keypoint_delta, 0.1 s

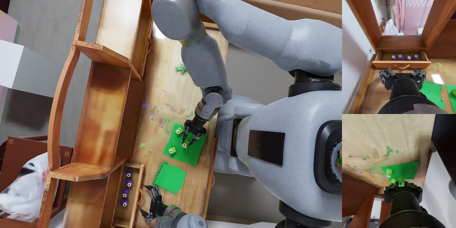R 65 946 -86, -32 67 -67, 87 -7 -48, 24. L -126 955 -319, -66 74 11, 17 0 99, 101. Camera 992, 0 100 4, 100 0 0

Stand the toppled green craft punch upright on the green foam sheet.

R498516491514509503495514518 L500500500501500504500500496
